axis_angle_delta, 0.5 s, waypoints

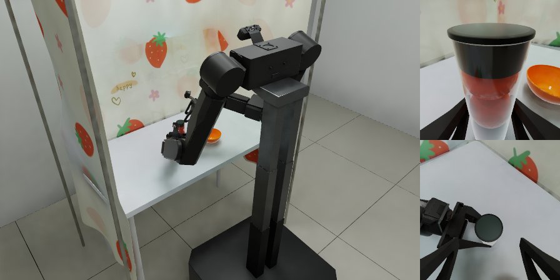R 556 83 196, 45 62 -65, 81 -58 0, 76. L 573 112 88, 66 -74 -15, -74 -67 1, 46. Base. Camera -768 884 1104, 67 -48 -56, -58 -81 0

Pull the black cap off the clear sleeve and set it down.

right position: 1.4 1.5 -2.1; rotation: -0.55 0.52 0.66 0.2; gripper: 6.9
left position: 0.0 0.0 0.0; rotation: 0.16 -0.98 0.07 0.1; gripper: 0.0
base: 0.0 0.0 0.0
